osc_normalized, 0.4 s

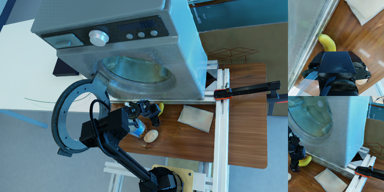R 237 109 30, 14 9 -99, -82 -55 -17, 50. Camera 7 -250 812, 33 45 -83, 18 -90 -41

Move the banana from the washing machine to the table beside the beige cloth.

[0.004, -0.001, -0.060, -0.003, 0.022, -0.017, -0.82]
